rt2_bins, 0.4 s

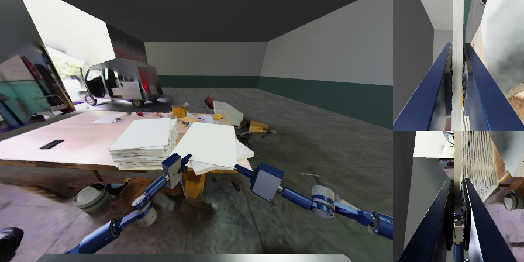R 513 -209 213, 66 75 -1, -2 0 -100, 5. L 596 39 210, 83 -56 -1, -2 0 -100, 5. Base. Camera 109 -1 640, 88 0 -47, 0 -100 0

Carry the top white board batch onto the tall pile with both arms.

0 133 139 147 129 127 133 255 128 140 148 130 128 133 255 128 128 128
